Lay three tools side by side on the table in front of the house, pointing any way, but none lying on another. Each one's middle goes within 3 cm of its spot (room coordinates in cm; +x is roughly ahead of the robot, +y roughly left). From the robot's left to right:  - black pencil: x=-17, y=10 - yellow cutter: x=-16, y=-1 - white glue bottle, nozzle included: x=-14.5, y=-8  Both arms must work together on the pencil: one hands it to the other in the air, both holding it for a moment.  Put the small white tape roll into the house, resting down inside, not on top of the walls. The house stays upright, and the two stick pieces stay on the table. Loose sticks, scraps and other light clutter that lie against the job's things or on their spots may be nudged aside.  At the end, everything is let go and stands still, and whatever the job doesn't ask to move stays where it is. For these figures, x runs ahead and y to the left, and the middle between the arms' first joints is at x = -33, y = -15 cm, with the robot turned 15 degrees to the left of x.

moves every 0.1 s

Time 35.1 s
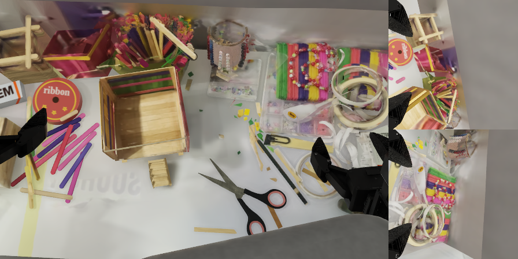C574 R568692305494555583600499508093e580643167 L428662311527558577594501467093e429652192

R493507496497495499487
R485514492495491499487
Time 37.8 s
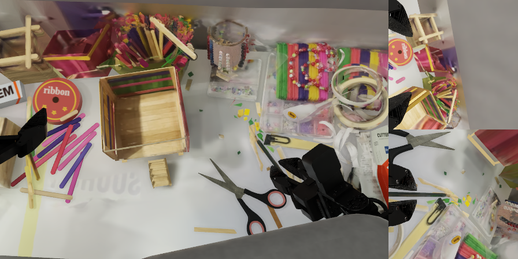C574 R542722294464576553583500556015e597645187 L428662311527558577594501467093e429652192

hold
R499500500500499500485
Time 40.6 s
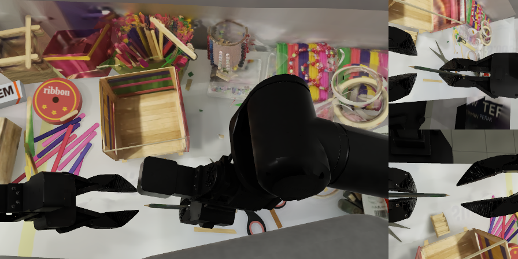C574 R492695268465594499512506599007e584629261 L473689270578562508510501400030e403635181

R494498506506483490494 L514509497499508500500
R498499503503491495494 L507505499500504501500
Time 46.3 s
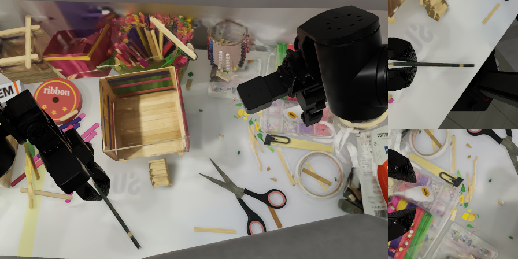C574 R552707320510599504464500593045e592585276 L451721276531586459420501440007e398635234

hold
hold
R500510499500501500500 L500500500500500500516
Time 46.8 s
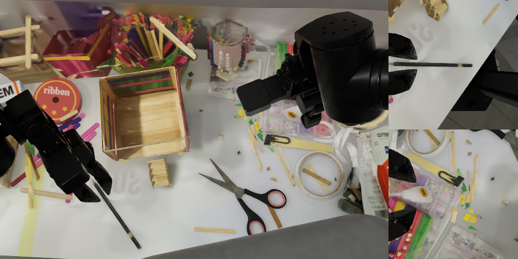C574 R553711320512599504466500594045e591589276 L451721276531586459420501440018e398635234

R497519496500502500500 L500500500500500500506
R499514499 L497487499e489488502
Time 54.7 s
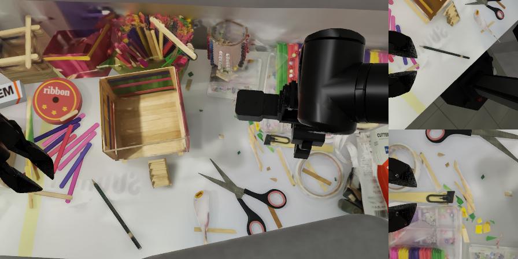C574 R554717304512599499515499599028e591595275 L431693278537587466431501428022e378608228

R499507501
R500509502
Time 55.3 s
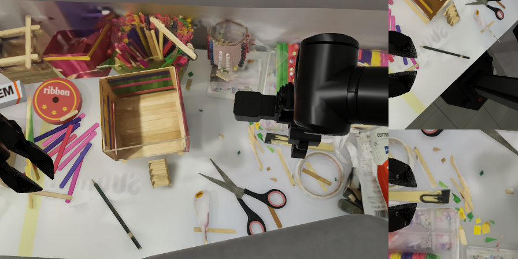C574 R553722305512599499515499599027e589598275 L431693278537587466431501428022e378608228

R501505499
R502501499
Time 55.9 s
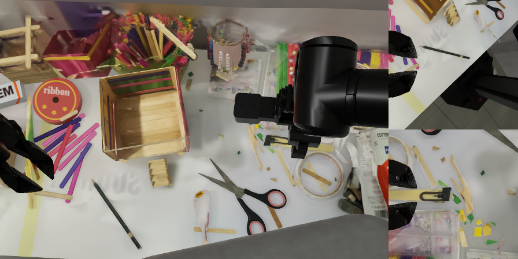C574 R554722305512599499514499599023e589599275 L431693278537587466431501428022e378608228

R500500500499500500478
R500500499499500500478
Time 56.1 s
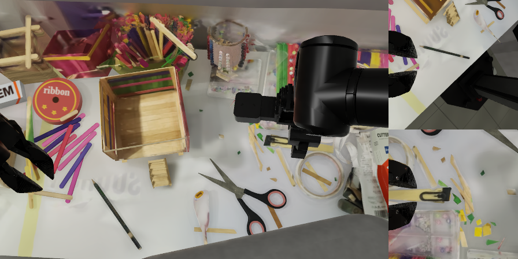C574 R554722305512599498515500599023e589599275 L431693278537587466431501428022e378608228

R500500500500500500478
R501486503
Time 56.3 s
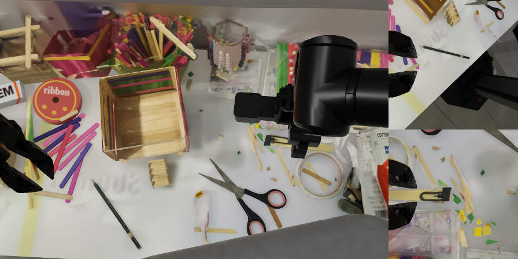C574 R554722305512599498514500599023e589598275 L431693278537587466431501428022e378608228

R501473505
R486466499501508501490
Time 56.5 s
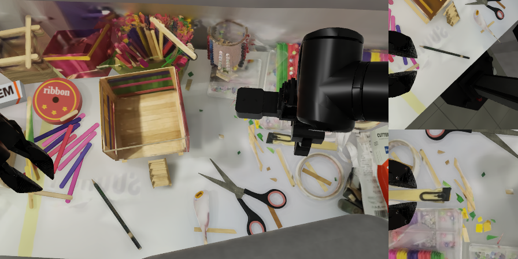C574 R554716305513599498517500599023e590595275 L431693278537587466431501428022e378608228

R470466489502516502490
R453480476501522503490
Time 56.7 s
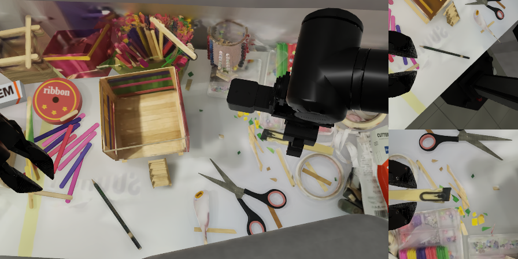C574 R548710302513599499530497595023e589598275 L431693278537587466431501428022e378608228

R447494469501525504490
R442501461500527505490
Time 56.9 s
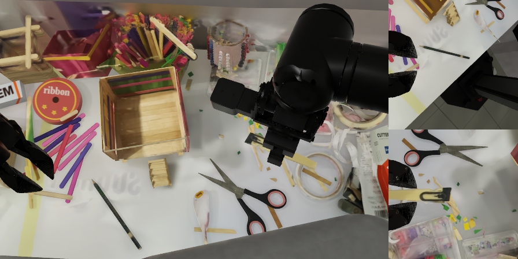C574 R539709297510599499544497590023e587605274 L431693278537587466431501428022e378608228

R441500459500530504490
R439499456500533503490e491517496
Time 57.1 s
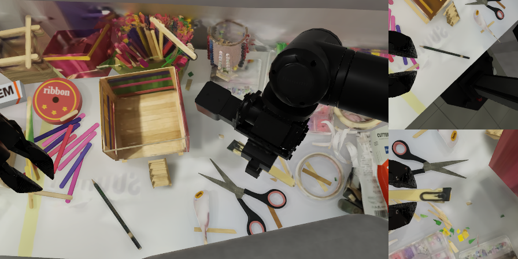C574 R528709291506600499560498580023e586609272 L431693278537587466431501428022e378608228

R442499454500534501490e493519494
R449501453499530500490
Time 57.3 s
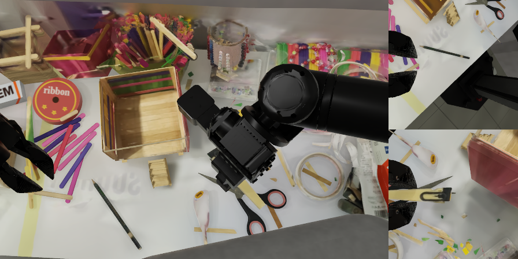C574 R519708285505600499575497566023e585612272 L431693278537587466431501428022e378608228

R451502455499526501490
R450502459499524503490
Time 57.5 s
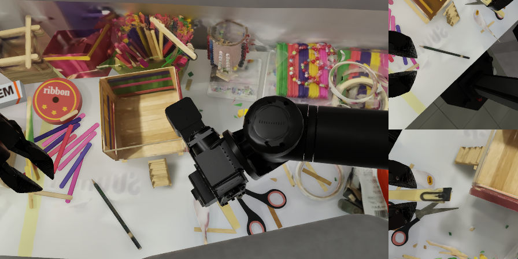C574 R507709275504600498589497546023e583619268 L431693278537587466431501428022e378608228

R449503460499523503490
R454513468500521502490e475523491
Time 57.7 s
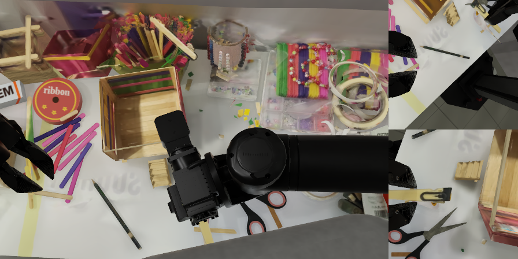C574 R498710268502600498596498530023e579625266 L431693278537587466431501428022e378608228

R457521473500518502490e471519493
R470526483500513501490
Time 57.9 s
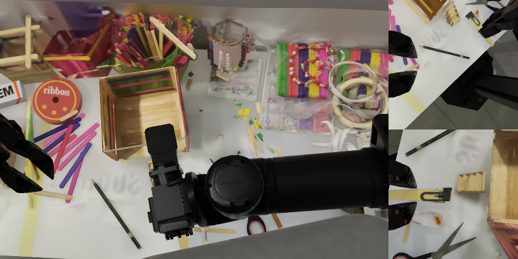C574 R490714264501600498598499518023e573629264 L431693278537587466431501428022e378608228

R477528487499509501490
R488523495500505500490
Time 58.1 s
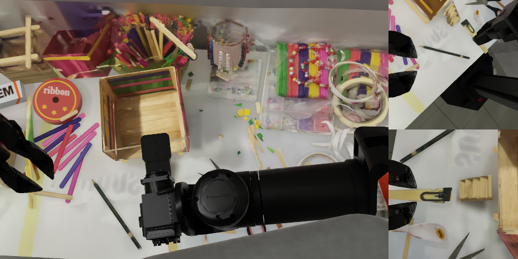C574 R486719262500600498599500512023e569632262 L431693278537587466431501428022e378608228

R495515497
R499508500e496497503
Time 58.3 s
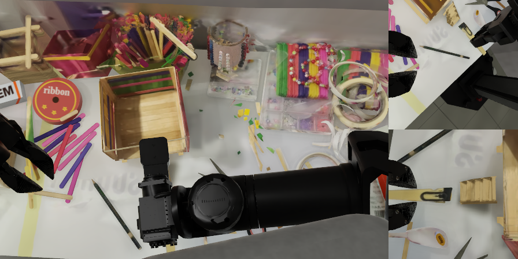C574 R485721261501600498599500512023e568633262 L431693278537587466431501428022e378608228

R500503500e498496504
hold
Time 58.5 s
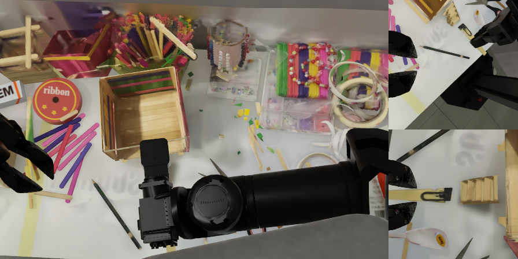C574 R486722261501600498599500512023e568632263 L431693278537587466431501428022e378608228

hold
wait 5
R499500500500501500514
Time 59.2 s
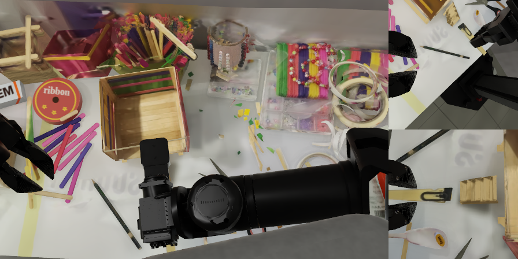C574 R485722261501600498599500512023e568632263 L431693278537587466431501428022e378608228

R499500500500501500512
R500500499499500500510
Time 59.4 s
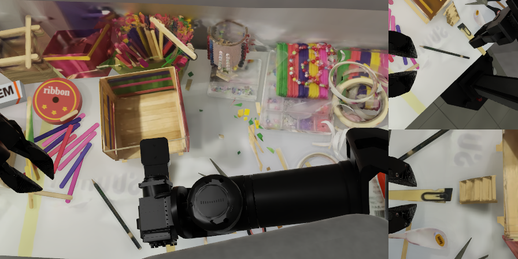C574 R485722261500600498599500511032e568632263 L431693278537587466431501428022e378608228

hold
hold
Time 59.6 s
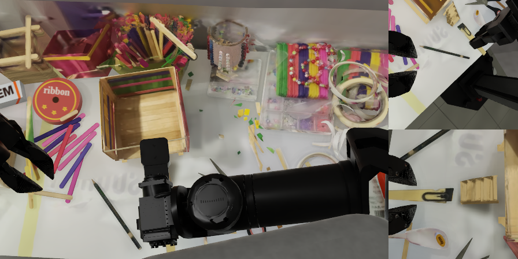C574 R485722261501600498599500511033e568632263 L431693278537587466431501428022e378608228

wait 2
R500486501
R500472500
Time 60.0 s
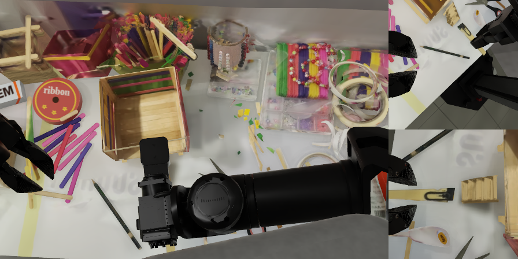C574 R486719261501600497599499511033e568631263 L431693278537587466431501428022e378608228

R512467508501487500500
R526470515501474500500
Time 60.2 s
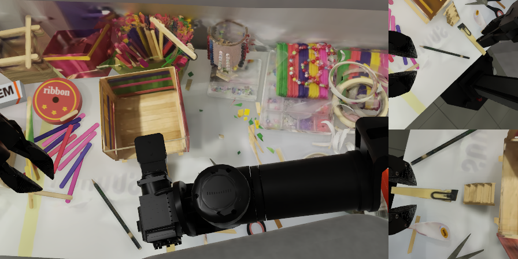C574 R487714260501600497598500519033e570629265 L431693278537587466431501428022e378608228

R538483525501467500500e519455527
R542494526501464500500e514456523
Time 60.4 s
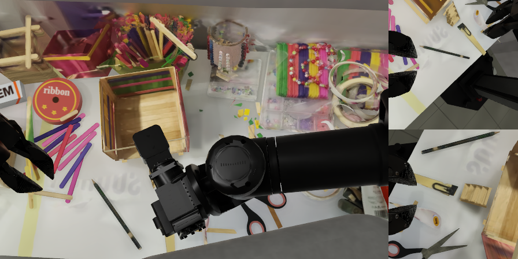C574 R493710264500600496590502543033e574620270 L431693278537587466431501428022e378608228

R547499528502463498495
R546499527502463498495
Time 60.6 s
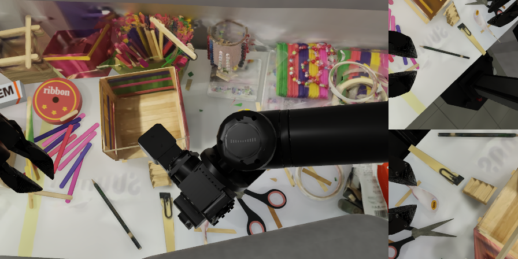C574 R504710270501600497570501572032e576611275 L431693278537587466431501428022e378608228

R545499526501462498495
R545499526501463498500e510487503
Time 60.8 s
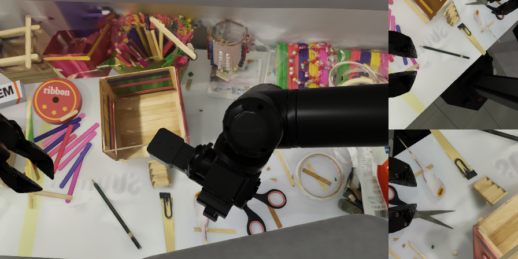C574 R513710275503600498546500589029e577606276 L431693278537587466431501428022e378608228

R543498525501463499500e515490499
R540498522500463500500
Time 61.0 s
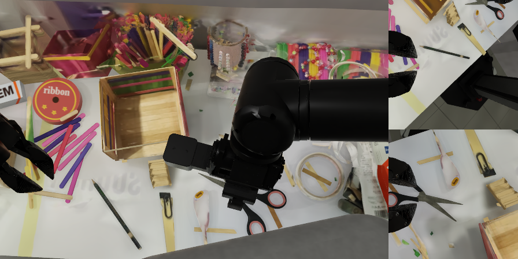C574 R520710279504600499528500596029e580605276 L431693278537587466431501428022e378608228

R542497521500461499495
R548497522501457499495e525445503
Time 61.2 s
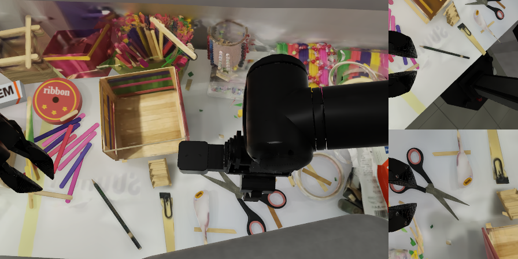C574 R526710284502600501500499600026e584598277 L431693278537587466431501428022e378608228

R554497522501453498495e526436500
R562497520500452496500e524437496
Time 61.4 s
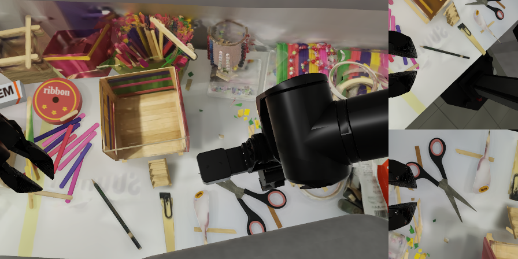C574 R533710288500600502468498595024e589587277 L431693278537587466431501428022e378608228

R565499519500454495500e521447492
R564502521501460495500
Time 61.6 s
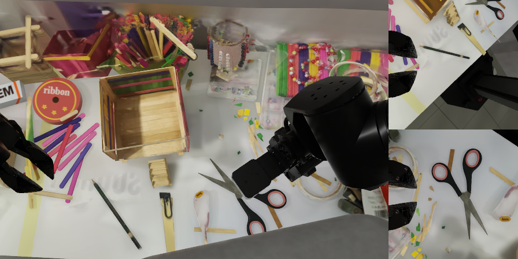C574 R544710292501600503439498579023e593578275 L431693278537587466431501428022e378608228

R548510516500477496500
R534516513500491497500
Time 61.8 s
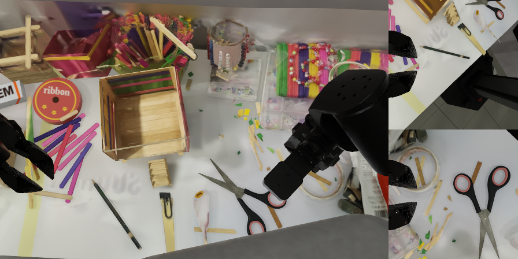C574 R552712295502600503429499570023e594575274 L431693278537587466431501428022e378608228

R515511506
R506505500
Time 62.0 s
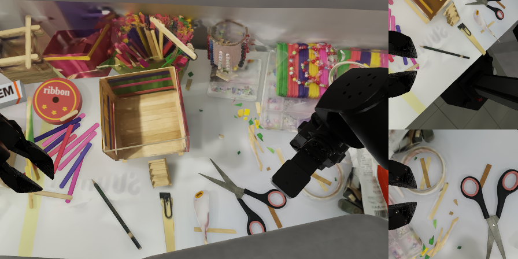C574 R555714297503600503428500569023e594576274 L431693278537587466431501428022e378608228

hold
hold
R500510497
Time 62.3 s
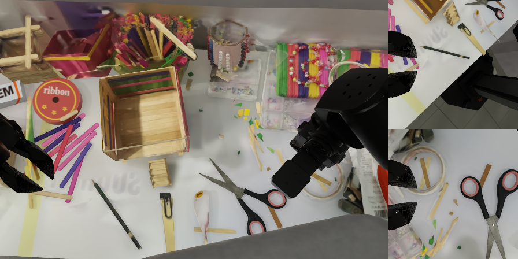C574 R555715296503600503428500569023e594576274 L431693278537587466431501428022e378608228

R501520495
R501520495
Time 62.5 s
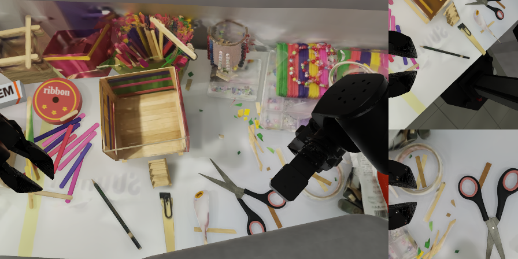C574 R555718296503600504427500569023e594578275 L431693278537587466431501428022e378608228

R502515497
R501507500501500500489
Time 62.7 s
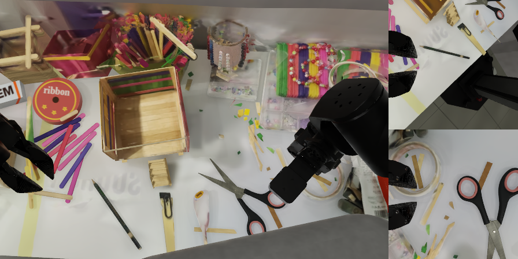C574 R555721295503600503427500569022e593581275 L431693278537587466431501428022e378608228

R501503500501500500489
R500501499500500500492
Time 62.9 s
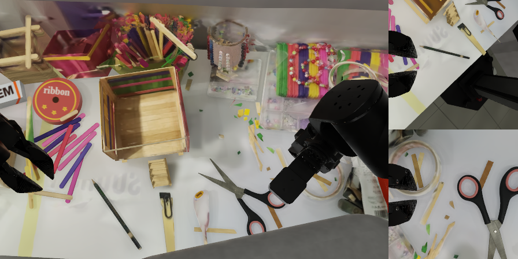C574 R555721295503600504427499569014e593581275 L431693278537587466431501428022e378608228

hold
hold
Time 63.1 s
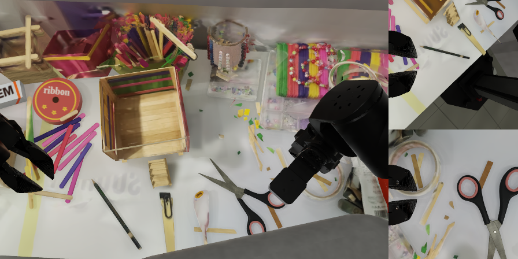C574 R555721295503600504427499569013e593581275 L431693278537587466431501428022e378608228

hold
hold
R501500500500500500487
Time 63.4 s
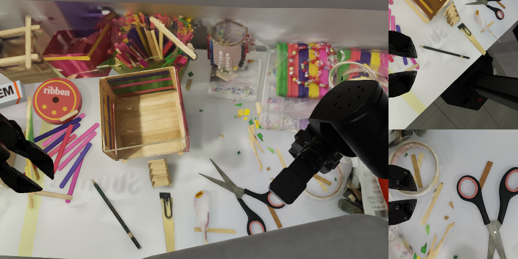C574 R555721295503600504427499569010e593581275 L431693278537587466431501428022e378608228

R501500500500500500487
R500500500500500500493
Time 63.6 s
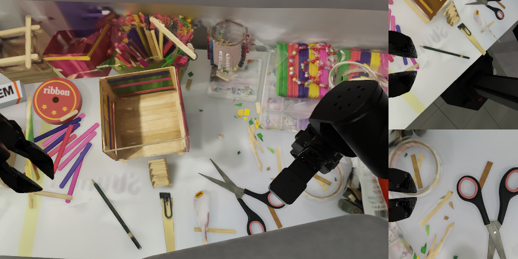C574 R555721295503600504427499569006e593581275 L431693278537587466431501428022e378608228

R500500500500500500495
R500500500500500500495
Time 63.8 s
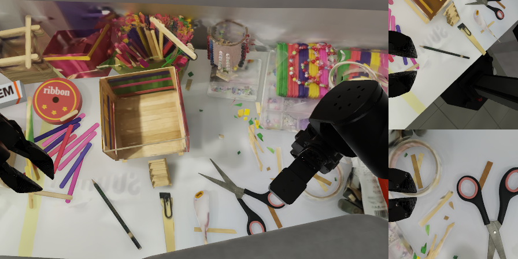C574 R555721295503600504427499569006e593581275 L431693278537587466431501428022e378608228

R500500500500500500495
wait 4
R500487500
R500473500
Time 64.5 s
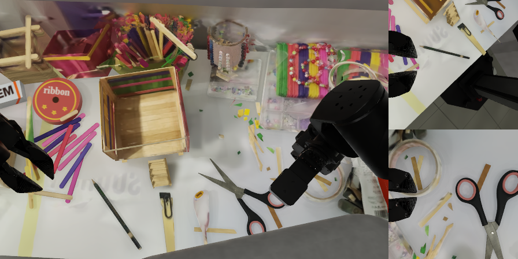C574 R555719294503600503427500569006e594579275 L431693278537587466431501428022e378608228

R495459505
R490453507502500501495
